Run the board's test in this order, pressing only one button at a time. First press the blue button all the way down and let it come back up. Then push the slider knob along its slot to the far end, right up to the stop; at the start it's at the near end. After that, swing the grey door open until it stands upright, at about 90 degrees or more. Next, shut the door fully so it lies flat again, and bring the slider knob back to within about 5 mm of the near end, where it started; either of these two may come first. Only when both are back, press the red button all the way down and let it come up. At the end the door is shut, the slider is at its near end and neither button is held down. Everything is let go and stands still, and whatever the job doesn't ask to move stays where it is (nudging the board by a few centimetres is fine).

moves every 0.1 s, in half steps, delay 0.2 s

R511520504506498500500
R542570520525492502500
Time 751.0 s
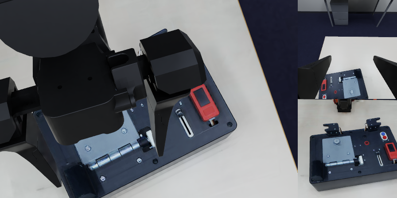C577 R491604257522566428404501471087

R577632549548484507500
R592680586567482513500
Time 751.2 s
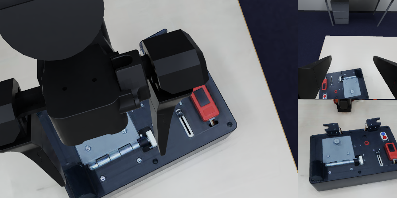C577 R493607257523569431405501470087

R585696621572482523500
R561684645569482532500
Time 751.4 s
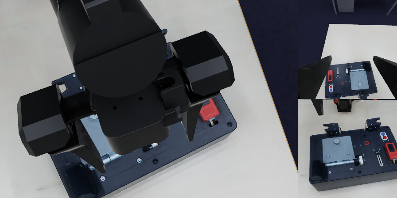C577 R501622263524581447407505465087

R531656648561484538500
R504614625545490535500
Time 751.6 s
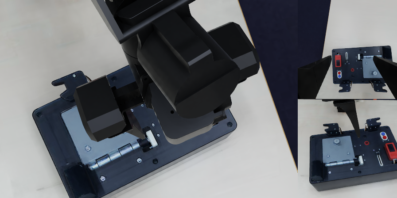C577 R509642277519594471409506460087

R496566578526494523500
R497524530510498509500
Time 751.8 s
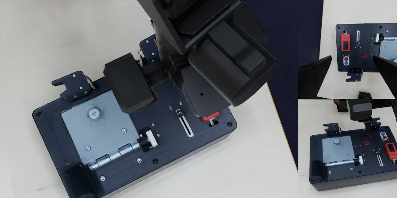C577 R512656291507599491410503456087

R499502504
hold
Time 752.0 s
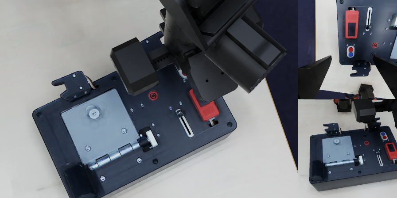C577 R511661298501600499411500455087

hold
hold
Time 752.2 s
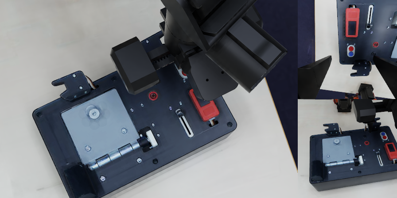C577 R511661298500600499411500455087

hold
R501506503500500500460
R501510503500500500460
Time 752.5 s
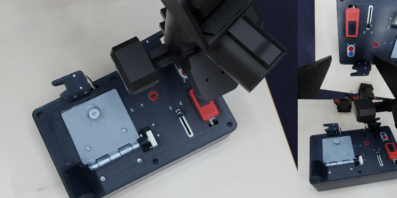C577 R511661298500600499411500455087

R501514503501500498460
R502510501501500498460
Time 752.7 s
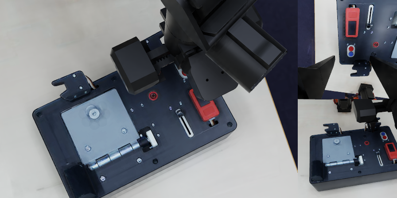C577 R511662298500600499411500455061

R499510502500502500472
R500508500500502500485
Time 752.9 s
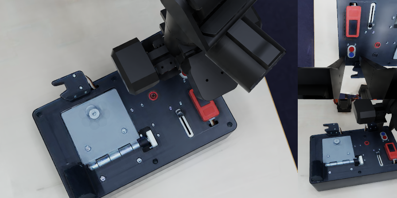C577 R511663298500600499411500455022

R500510500
R502506501
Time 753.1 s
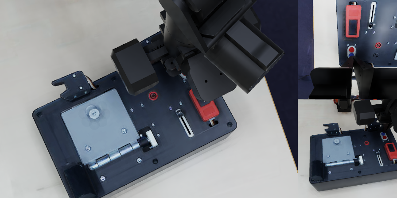C577 R511664298500600499411500455000

R500506500
R500506500
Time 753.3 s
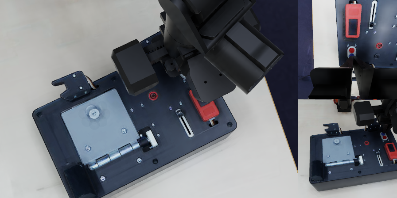C577 R511665298500600499410500456000

R500508500
R500510500
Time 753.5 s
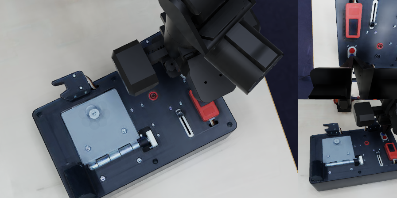C577 R511665298500600499410500456000

R500508500
R500508500
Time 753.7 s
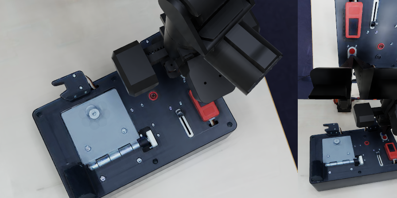C577 R511666298500600499410500456000

R500508500
R499504502
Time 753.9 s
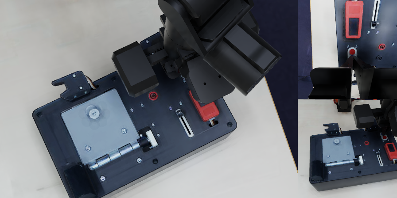C577 R511667298500600499410500456000

R499502502
hold
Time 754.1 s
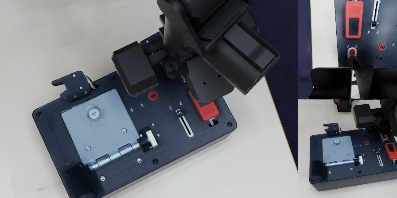C577 R511667298501600499410500456000

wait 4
R500506500
R498506499
R497506501
R499506502
R499504502
R497506501
R500506500
R500504500
R499504502
R499506502
R500506500
R497504501
R498504499
R499506502
R499506502
R498494499
R495484496
R495480488
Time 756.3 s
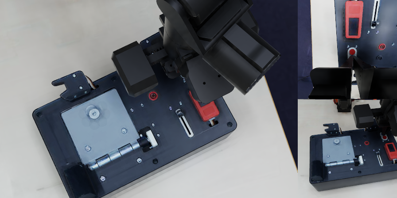C577 R511667298501600499410500456000

R495480484
R494486479
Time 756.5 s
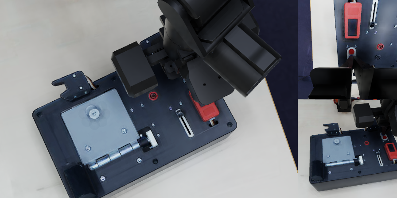C577 R511666298500600499410500456000

R493492477
R493496475
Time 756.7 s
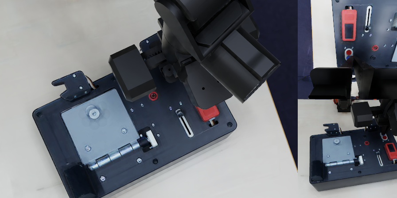C577 R510664296500600499410500456000

R493500475
R494502473
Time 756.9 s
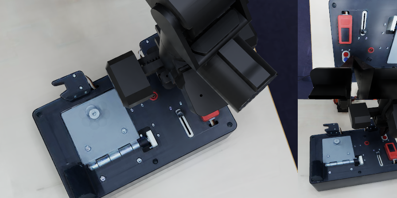C577 R510663293500600499410500456000

R495506475
R497510476
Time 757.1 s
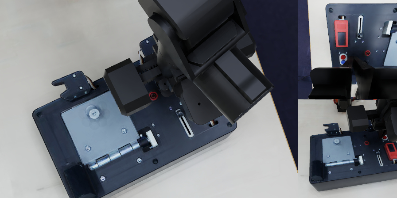C577 R509663291500600499410500456000

R497510476
R502510475
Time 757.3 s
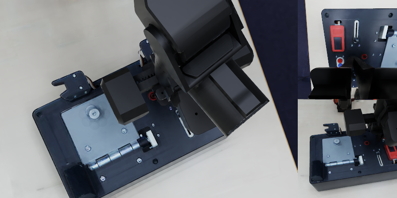C577 R508664288500600499410500456000

R505508477
R510506476
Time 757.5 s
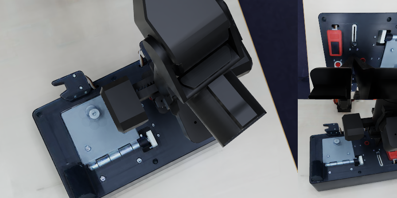C577 R508665286500600499410500456000

R513500473
R507500483
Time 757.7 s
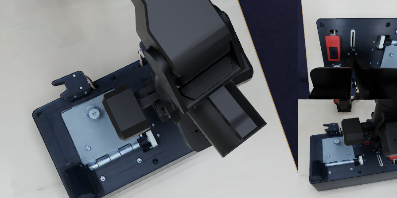C577 R509666284500600500410500456000

R507500485
R510500482
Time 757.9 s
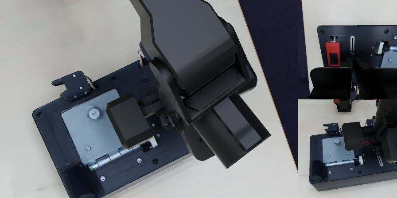C577 R510666281500600500410500456000

R509498484
R509498486
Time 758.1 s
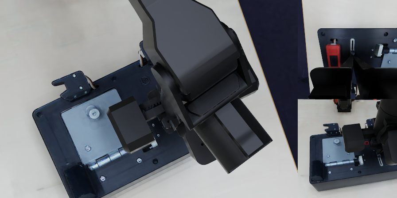C577 R511666280501600500410500456000

R509498484
R509500484
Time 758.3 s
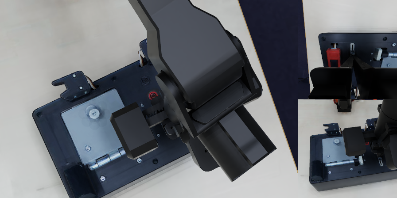C577 R511666278500600500410500456000

R506498487
R506498489
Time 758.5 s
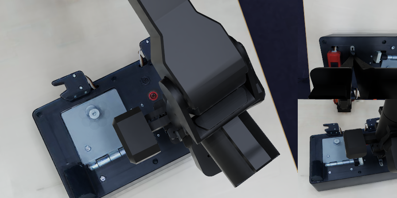C577 R512666277500600500410500456000

R504498493
R501500496
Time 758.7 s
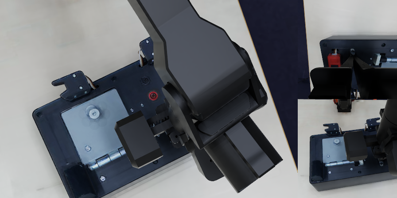C577 R513666276500600500410500456000

R500488500
R499476504
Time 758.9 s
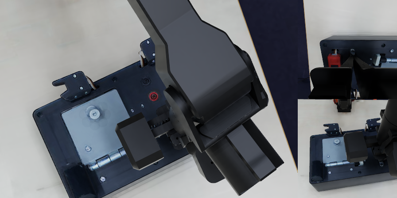C577 R513666275500600500410500456000

R497470503500498500528
R496470505500498500528
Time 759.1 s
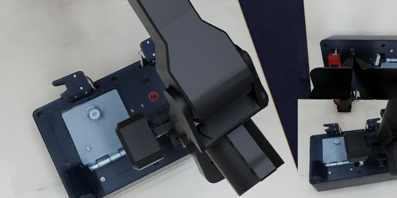C577 R513665275500600500410500456000

R497482503500500500522
R500492500
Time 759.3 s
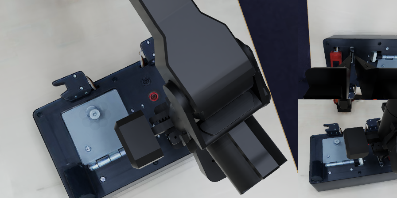C577 R513662276500600500410500455017

hold
hold
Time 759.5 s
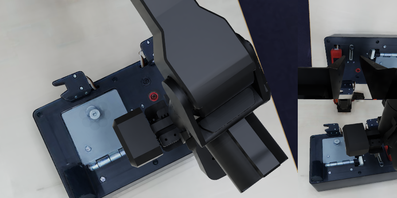C577 R512661276500600500411500455029

hold
hold
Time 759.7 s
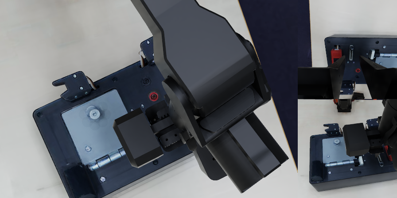C577 R513660276500600500411500455029

R480500498
R430500495
R379502497
R355502507
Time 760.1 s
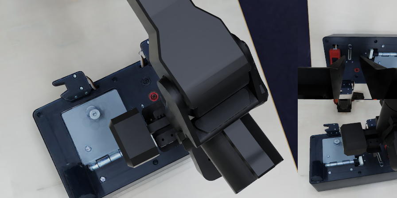C577 R509660276500600500410500456029

R370506520
R414506521
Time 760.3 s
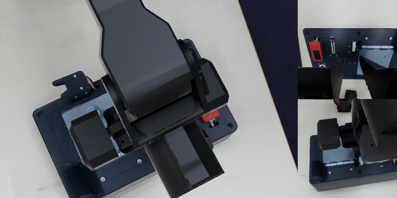C577 R496660275501600500410501456029

R467504513
R494502505
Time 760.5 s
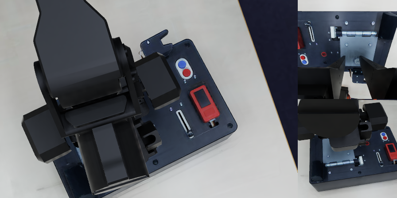C577 R484661278501600500410501456029

hold
hold
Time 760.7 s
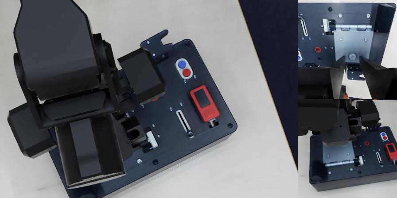C577 R482661278501600500410501455029

hold
R500506500
R499514497
R499520497
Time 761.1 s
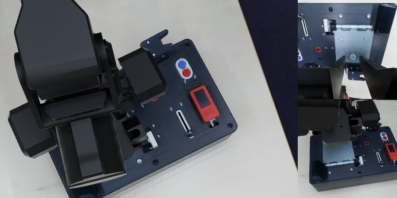C577 R482661279501600500411501455029

R499522497
R500514500
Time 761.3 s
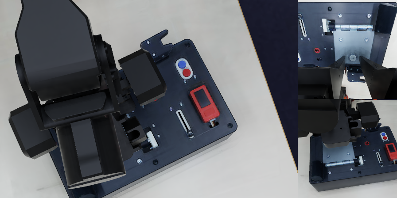C577 R481663278502600500410501456029

R500508500
R499504502499502502495
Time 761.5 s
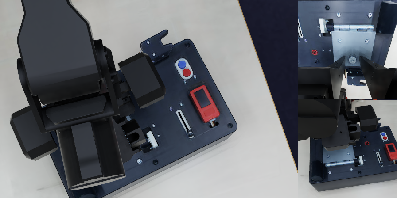C577 R481665278502600500410501456029

R500502500499500502495
R499500497500500500492
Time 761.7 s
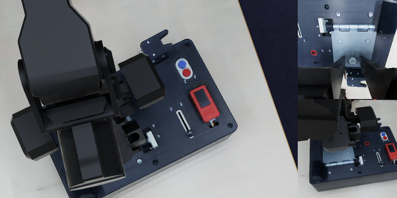C577 R481665278502600500410501456026

R498500499500500500492
R500500500500500500493
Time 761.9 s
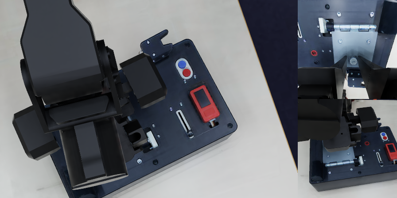C577 R482665278501600500410501456020

R499500502500500500495
R500500500500500500495
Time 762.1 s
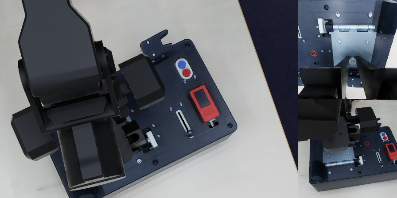C577 R481665278501600500410501456014

R500502500500500500495
R501500498500500500506
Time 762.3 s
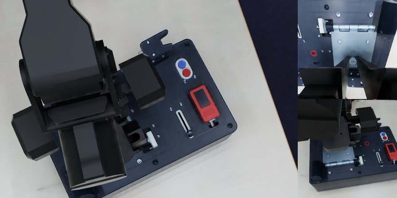C577 R482665278501600500410501456013

hold
R500494500
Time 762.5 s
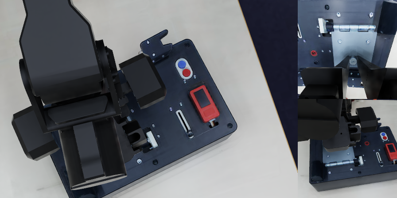C577 R482665278501600500410501456012

R501486498
R502478494
